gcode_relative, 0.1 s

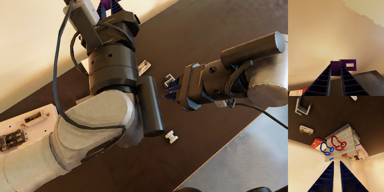R 365 -163 253, 34 43 -84, -80 60 -1, 16. L 550 -85 451, 97 -24 -5, -20 -91 37, 22. Camera 191 -20 810, 32 -14 -94, -39 -92 0

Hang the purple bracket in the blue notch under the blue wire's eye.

T1 G91 G1 X0.0 Y0.0 Z0.0 A0.0 B0.0 C0.0 S16.0
T2 G91 G1 X-2.1 Y-3.2 Z-2.2 A0.3 B0.9 C-0.4 S0.0
